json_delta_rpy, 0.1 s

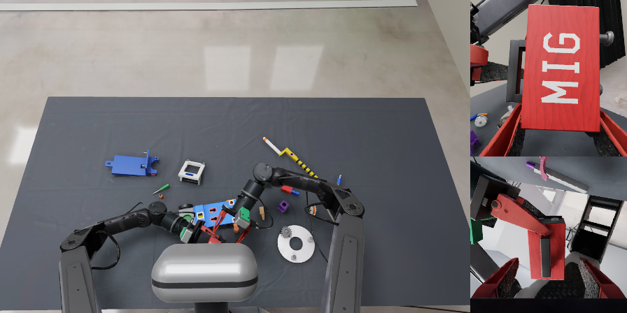R 293 -26 196, -77 54 -34, -41 -83 -38, 77. L 269 14 147, -52 -85 11, -83 47 -31, 52. Camera 65 -30 1208, 45 -3 -89, -3 -100 2

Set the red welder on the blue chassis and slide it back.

{"right": {"position": {"x": -0.3, "y": 0.5, "z": 0.7}, "rotation": {"roll": 0.6, "pitch": -0.1, "yaw": 0.7}}, "left": {"grip": 0.12}}
